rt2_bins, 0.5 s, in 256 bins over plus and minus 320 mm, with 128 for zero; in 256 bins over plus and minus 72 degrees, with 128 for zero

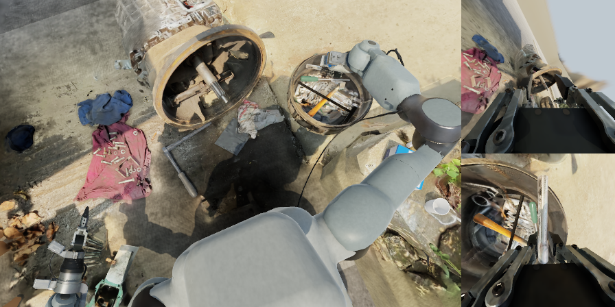R 514 -614 222, 34 -8 -94, 81 -48 34, 22. L 307 432 401, 87 -49 -6, -17 -42 89, 46. Camera 133 -4 1343, 18 -7 -98, -38 -92 0

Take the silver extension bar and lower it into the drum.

0 126 126 122 119 135 131 255 128 128 128 128 128 128 139
